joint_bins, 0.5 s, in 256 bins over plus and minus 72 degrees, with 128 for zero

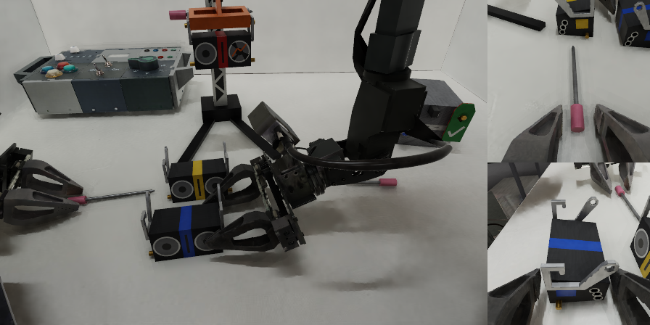R joints 36 46 48 -63 -70 3, 145 45 27, -20 92 -34, 98 16 -13, 65. L joints 43 43 52 118 -62 5, 201 262 15, 21 -87 -44, -97 -22 -2, 29. Camera -108 0 315, 79 2 -61, 1 -100 -2

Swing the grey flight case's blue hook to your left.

119 114 135 117 131 133 255 135 113 130 142 121 114 113
